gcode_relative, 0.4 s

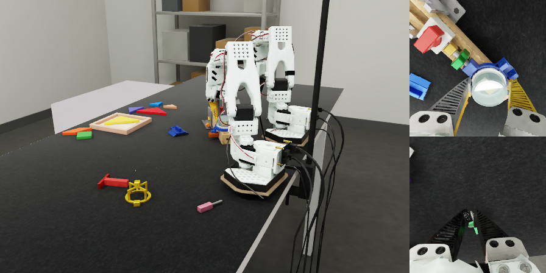R 121 -312 74, 2 0 -100, -15 -99 0, 0. L 136 -87 51, 6 -6 -100, -99 15 -7, 35. Camera -224 738 340, 42 -84 -35, -89 -45 0

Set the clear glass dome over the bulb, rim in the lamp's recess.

T2 G91 G1 X-4.5 Y-1.9 Z-1.5 A0.2 B0.1 C0.2 S0.0
